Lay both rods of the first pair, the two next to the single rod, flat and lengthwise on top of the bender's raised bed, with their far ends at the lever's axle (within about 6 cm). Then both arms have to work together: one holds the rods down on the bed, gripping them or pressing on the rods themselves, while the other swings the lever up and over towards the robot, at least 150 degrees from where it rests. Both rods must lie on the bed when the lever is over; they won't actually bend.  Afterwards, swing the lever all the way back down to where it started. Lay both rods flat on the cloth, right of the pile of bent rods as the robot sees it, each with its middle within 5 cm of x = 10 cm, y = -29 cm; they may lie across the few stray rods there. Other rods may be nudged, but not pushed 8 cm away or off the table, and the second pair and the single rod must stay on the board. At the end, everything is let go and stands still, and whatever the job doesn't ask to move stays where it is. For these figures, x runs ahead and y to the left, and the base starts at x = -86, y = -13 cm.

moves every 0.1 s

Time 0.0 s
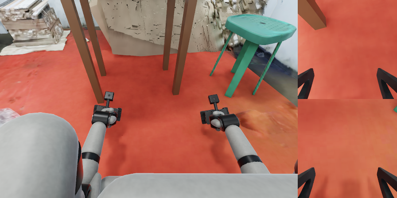C545 R586659379514568572598478502089e574602264 L444656383488567573598520498089e453601267

R499494498500499501500 L503494496499506504500
R498488496500497503500 L505487491498511507500
R498479494501496505495 L506478485497519512491
R500477491500496506495 L505477479495523516491
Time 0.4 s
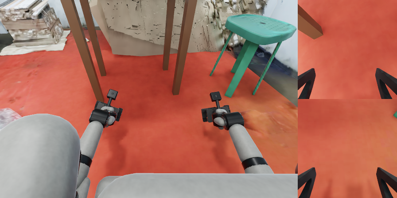C545 R585652378508567574599483504086e576602261 L448649380495568573592531477083e444598263

R498475490500495506493 L505477477494525518490
R497475491501495506495 L505474479495525518495
R497475491501495506493 L506473480495525518491
R497476491500495506500 L505469483496525518493
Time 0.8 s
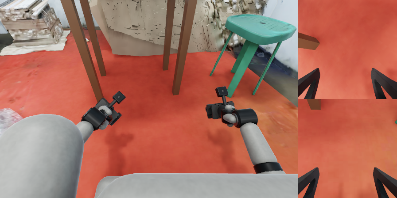C545 R583641375498565576599492510077e580602256 L453640371505573568568547444071e426586260

R496475492500495506494 L504468484496525518490
R496474493500495506500 L505468485496525518494
R495473494501494507494 L507468486497525517491
R496473494501494507500 L508467487497525517494
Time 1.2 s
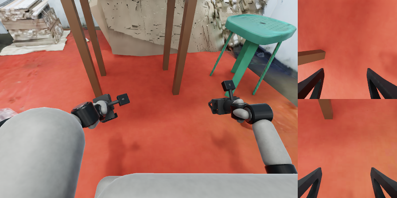C545 R581629373486563577599501516069e583601253 L456628364510579560531555423059e413567261

R496474494500495506494 L508468487497526516491
R494474495500495506500 L509468487497526515494
R494472496501495505493 L507470488498527512491
R495471497501496504495 L509472488498529509494e492447500
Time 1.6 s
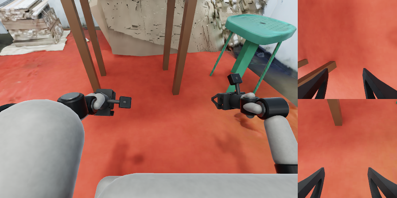C545 R580618371477560576597509522060e585600253 L461617358518584552488554417047e407548262

R494471497501496504494 L506473488497529508491e496451500
R494469499501496505500 L505470491497529508494
R494468500501496504494 L502472493498528508492
R494468501501496504500 L506474491498528508495
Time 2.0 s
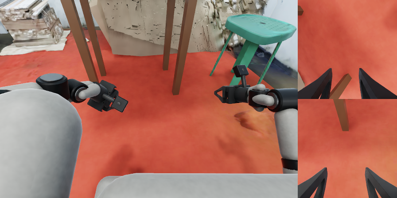C545 R578607370471558576596514526053e586599255 L465607352530588536448547428036e406533262

R493467501501496505494 L506474491498528508491
R494467501501496505500 L506473493498528507494
R493467501502496504494e509491512 L507473495499528507491
R493467501502496504500e510490512 L511473494499529506494
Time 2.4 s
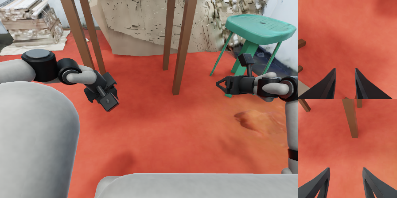C545 R574595370462554575592521532045e588597259 L467597347531593519418536456025e407532265

R496469502501497503494 L512472494498529506491
R497468503501497503500 L512471496498528506494
R495467503501497504494 L515470496499529505491
R494467503501497504500 L516471495498529504494
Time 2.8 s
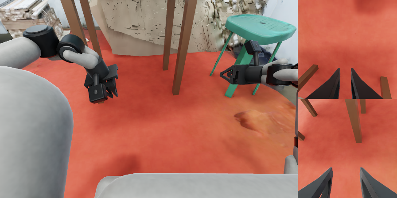C545 R574583370458552574591524534038e589593265 L470588343526597501404526492013e411536273

R495479502501497503500e506491509 L511481499500517502500
R498491501e507494502 L507489504502505500500e505493507
R504501501 L503497502e501494501
R504501501 L502499502
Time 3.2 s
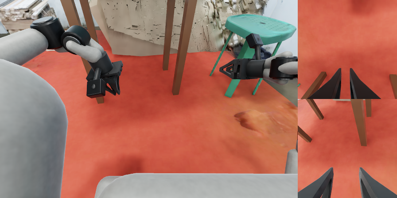C545 R571579370454550573589527537037e590592267 L472584342524597498403524503012e413535277

R503501501 L501498503
R503501501 L501498502
R503500501 L501498502
R503501501 L501499502
R503501501 L501499502
R503501501 L501499502
R503501501 L501499502
R503501501 L501499502
R502500501
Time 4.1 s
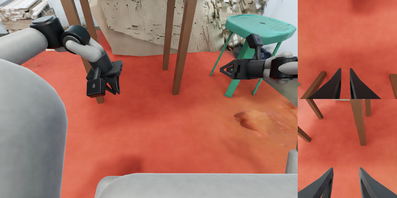C545 R572580370455551573589527537037e591591267 L472584343525597499403525502012e413535277

hold
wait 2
R501492500e500493500 L500493500e500493500
R500486500e500486500 L500486500e500486500
R500480500e499481499 L501481500e500482500
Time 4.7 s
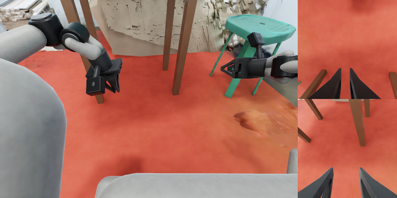C545 R573579371456551574590526536037e591591267 L472583343525597500403525502012e413534278

R499478500e498477498 L501479499e499479500
R497478499e498477499 L501479498e500478500
R498479500e498478498 L501479499e499479500
R499478499e497476497 L501479498e499479500
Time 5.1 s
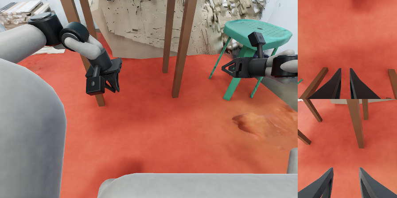C545 R573578371456551574590526536037e591591268 L472583344524597500403524502012e413534278

R497478498e498477498 L502479498e499479499
R498480499e497477497 L501479498e499479500
R499478500e497475497 L501478498e499478500
R497478499e498476498 L501479498e499478500
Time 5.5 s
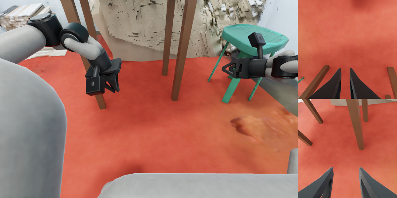C545 R573579371456551574590526535037e591591267 L472583344525597500403525502012e413534277

R496478499e498478499 L501479498e500478500
R497479499e497479498 L502480498e500480500
R498478499e497477498 L502479498e499479500
R496478499e498477498 L501479498e500478500
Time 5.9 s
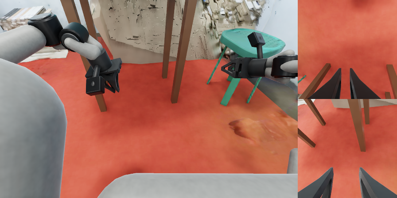C545 R573578371455550574589526536037e591591267 L472583344525597500403525502012e413534277

R497480499e498478498 L501479498e500479500
R499478500e497476497 L501479498e499478500
R497478499e498477498 L501479498e500479500
R497479499e497477497 L502479498e499480500
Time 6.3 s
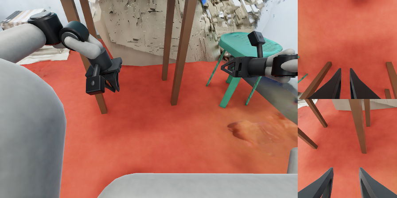C545 R573578371456550574590526536037e591591268 L472582344524597500403524502012e413533278

R499479499e497476497 L501478498e499478500
R498479499e497476497 L501479498e500478500
R496477499e498478499 L501479498e500478500
R496478499e497478498 L502480498e500479500
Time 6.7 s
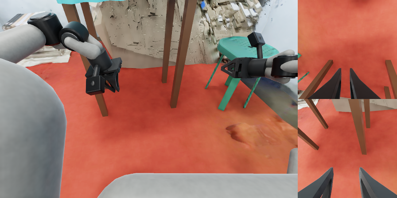C545 R573579371456551574590526536037e591591268 L472583344525597500403525502012e413534277

R498477500e497476498 L502479498e499479500
R496477499e498477498 L501479498e500479500
R497479499e497478497 L501479498e500479500
R498479499e497476497 L501479498e499478500
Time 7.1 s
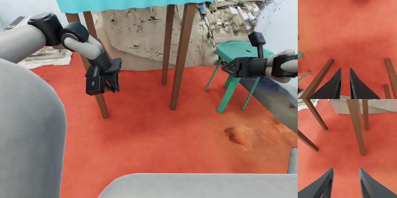C545 R574579371457551574590525535037e591591268 L472583344525597500403525502012e413534277

R497479499e498477497 L501478498e500478500
R496477499e498478499 L501479498e500478500
R497478499e498479499 L502479499e500480500
R498478499e498477498 L502479498e500479500
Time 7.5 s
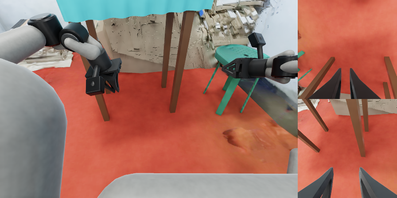C545 R573579371456551574590526535037e591591267 L472583344525597500403525502012e413534277

R496477499e498477498 L501479498e500478500
R497479499e497478498 L502479498e499479500
R498477500e497476498 L502479498e499479500
R496477499e498477498 L501479498e499478499
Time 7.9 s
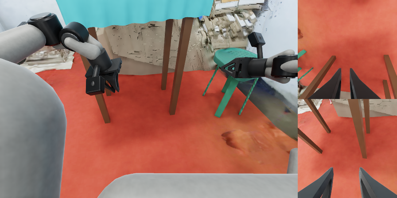C545 R573578371455550574589526536037e591590267 L472582344524597500403524502012e413533277

R497479499e497478497 L501479498e499479500
R499479499e497476497 L502479498e499479500
R497478499e498476497 L502479498e499479500
R496477499e498478499 L501480497e500478499
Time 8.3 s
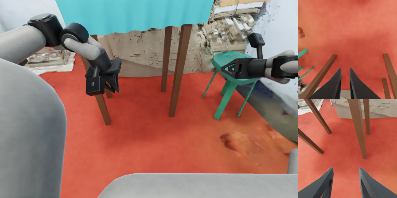C545 R573579371456551574590526536037e591591267 L472583344525597500403525502012e413534277

R497479499e497479498 L501479498e499479499
R498478499e497477498 L502479498e500479500
R496478499e498477498 L501479498e500478500
R497479500e498478498 L502479498e500479500
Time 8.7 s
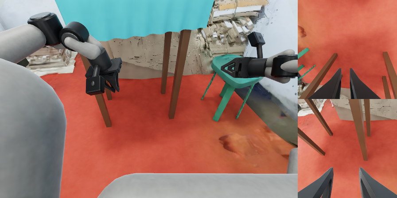C545 R573578371456551574590526536037e591591268 L472582344524597500403524502012e413534277

R499478499e497476497 L502478498e499479500
R497477498e498477498 L502479498e499479500
R497479499e497477497 L502480498e499479500
R499478500e497475497 L501479498e499478500
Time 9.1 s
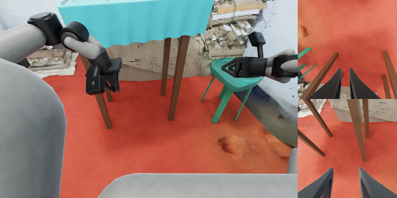C545 R574578371457551574590525535037e591591268 L472583344525597500403525502012e413534277

R497478499e497476498 L501479498e499478500
R496478499e498478498 L501479498e500478500
R497479499e498479498 L502479498e500480500
R498478499e497477498 L502478498e499479500
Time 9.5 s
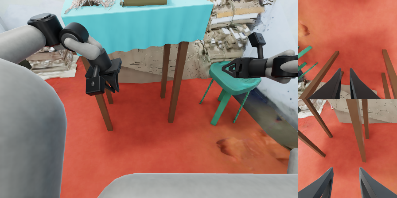C545 R573579371456551574590526535037e591591267 L472583344525597500403525502012e413534277

R496478499e498477498 L502479498e500478500
R497479499e497478498 L502479498e500479500
R498478499e497476497 L501479498e499479500
R496477499e498476498 L501479498e499479500
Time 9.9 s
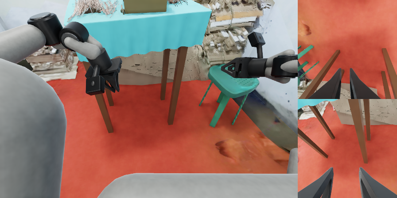C545 R573578371455550574589527536037e591590267 L472582344525597500403525502012e413533277

R498479500e497477498 L502480498e499479500
R499478500e497475497 L501479498e499478500
R497483499e497482498 L501484498e499484500
R496491499e498491498 L501492498e500491500
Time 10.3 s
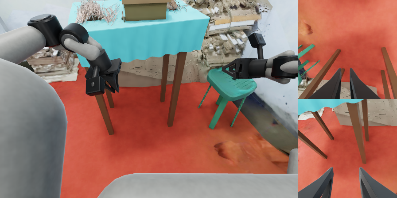C545 R574579371457551574590525535037e591591267 L472583344525597500403525501012e413534277

R495496499e498498499 L501498498e500497500
R495498499e498500499 L501500498e500499500
R496499499e498500499 L501500498e500500500
R496499499e498500499 L501500498e500500500
R495499499 L502501498
R495499499 L502501498
R496499499 L501501498
R496499499 L501500498
R496499499 L501500498
R496499498 L501500498
R496499498 L501500498
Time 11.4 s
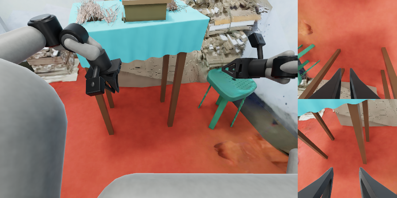C545 R574579371456551574590526535037e591591267 L472583344525597500403525501012e413534277

R497499499 L501500498
R497500499 L501500498
R497500499 L501500498
R497500499
R497499499
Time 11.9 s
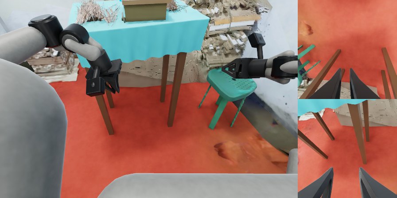C545 R573579371456551574590526536037e591591267 L472583343525597499403525502012e413534277

R497499499
R497499500
R498500500
R498499500
R498499499
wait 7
R500493500e500493499 L500493500e500493500
R500486500e500486499 L501485500e500486500
R502481501e499480498 L500479501e500480500
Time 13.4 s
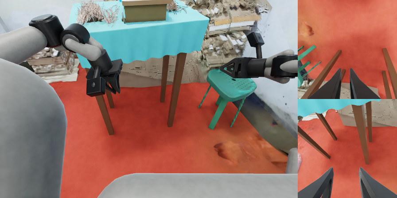C545 R572578371455550574589527537037e591591268 L473583343525597499403525502012e413534277

R503478501e499476498 L499477502e500477500
R501477500e499476498 L499477501e500477500
R502479501e499477498 L499478502e500479500
R503479501e499475497 L498477501e499478500
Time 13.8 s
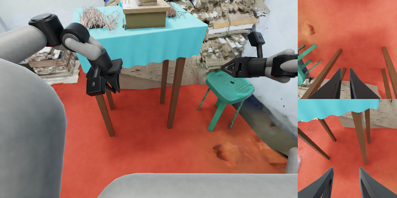C545 R572578371455550574589526537037e591591268 L473583343525597499403525503012e413534277

R502478500e499476497 L499477501e500477500
R503480501e498477497 L499478501e500478500
R504479501e498475496 L498478501e499477500
R501478500e499476497 L498478501e500477500
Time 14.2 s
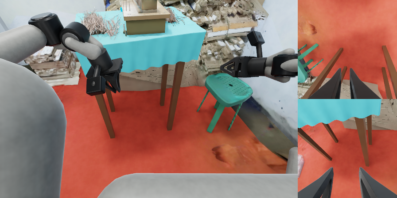C545 R571577370454550573589527538037e591590268 L473582343525597499403525503012e413533277

R502480501e498477496 L498478502e499478500
R504480501e498475496 L498478501e499477500
R502478500e498475496 L498477501e499477500
R501479500e499477497 L498478501e500478500
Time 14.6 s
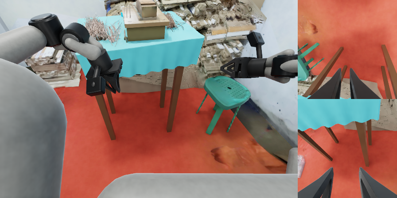C545 R572578370454550573589527537037e591591268 L473582343525597499403525503012e413534277

R502479501e498478497 L499478502e500479500
R503478501e498476497 L499477501e500477500
R501478500e499476497 L498477501e500477500
R502480501e498477497 L499478501e499478500
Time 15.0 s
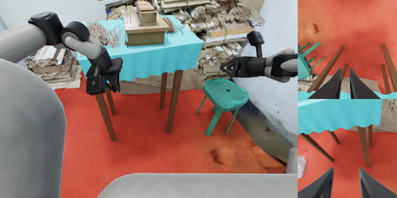C545 R572578370455550573589527537037e591591268 L473582343525597499403525503012e413533277

R504479501e498475497 L499478501e499477500
R502478500e499476497 L498478502e500477500
R500478500e499477498 L498477501e500477500
R502479501e499478498 L499478502e500479500
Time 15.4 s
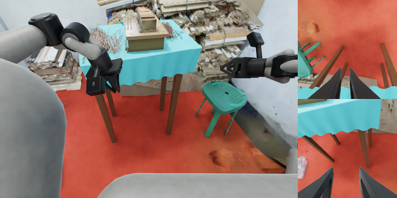C545 R572578370455551573589527537037e591591268 L472583343525597499403525503012e413534277

R503478502e499476497 L499477501e500478500
R501477500e499476498 L499477501e500477500
R502479501e499477497 L499478501e500478500
R503479501e498475497 L499478501e499478500
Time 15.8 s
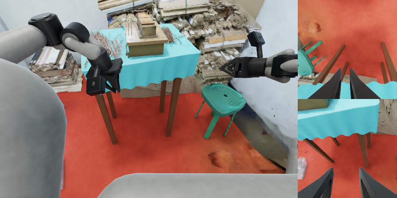C545 R573578371456551574590526536037e591591268 L473583343525597499403525502012e413534277

R502478500e499476497 L498478501e500478500
R500477500e499478499 L499477501e500477500
R502479501e499478498 L499478502e500478500
R503478501e499476497 L499477501e500478500
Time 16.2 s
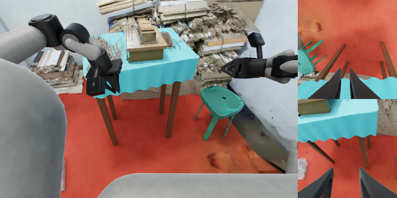C545 R572579370455551573589526537037e591591268 L472583343525597499403525502012e413534277

R500477500e500477498 L499478501e500478500
R502479502e499478498 L499478502e500478500
R504479502e499476497 L499478501e500477500
R503479501e498475496 L498477502e499478500
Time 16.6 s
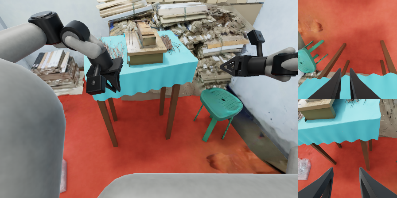C545 R572577371455550574589526537037e591590268 L473582343525597499403525503012e414533278

R503479500e497474495 L497477502e499477500
R502479500e498475496 L498477501e499477500
R501478500e498476497 L498478501e499477500
R502479501e498477497 L499479502e499479500
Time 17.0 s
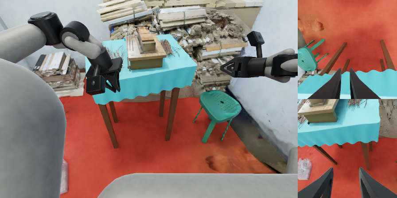C545 R572578370455551573589526537037e591591268 L473582343525597499403525503012e413533277

R503478501e498475496 L498478501e499477500
R501477500e498475497 L498478501e499477500
R503479501e497476496 L498478502e499478500
R504479501e497474496 L498477501e499477500
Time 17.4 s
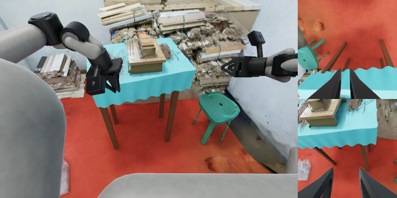C545 R573578371455551574590526536037e591591268 L473582343525597499403525502012e413534277

R501478501e498475496 L498477501e499477500
R501483500e499482497 L499483501e500483500
R502491501e498489497 L499491502e500491500
R504498501e497493495 L499497501e499496500
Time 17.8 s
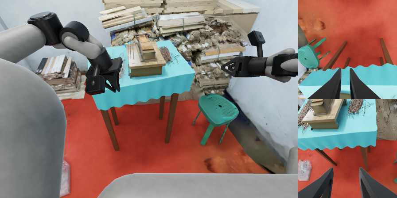C545 R573578371456551574590526536037e591591268 L472583343525597499403525502012e413534277

R502498500e498495496 L498498500e499497500
R499497500e500498499 L499497501e500498500
R499498500e500499499 Le500499500
hold
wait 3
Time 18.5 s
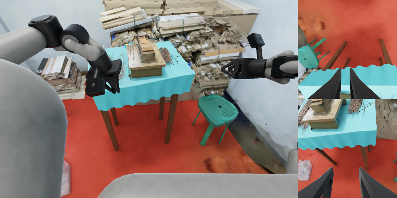C545 R573579371456551574590526536037e591591268 L472583343525597499403525502012e413535277

hold
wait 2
B505499501
B510498503
B514497503
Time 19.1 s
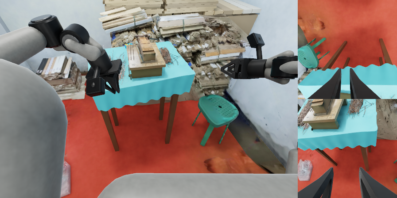C545 R573579371455551574589526536037e591591267 L472583343525597499403525502012e413535277

B518496504
B519496505
B519495504
B519495504
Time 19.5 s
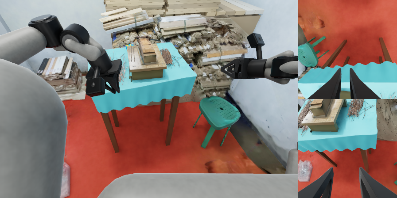C545 R573579371455551574589526536037e591591267 L472583343525597499403525502012e413535277

B519495504
B519495504
B519496505
B519496505
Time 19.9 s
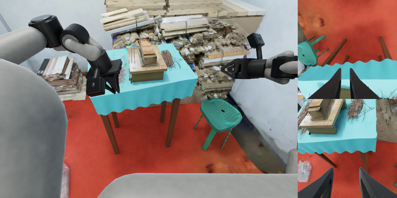C545 R573579371455551574589526536037e591591267 L472583343525597499403525502012e413535277

B519495504
B519495504
B519495504
B519495504
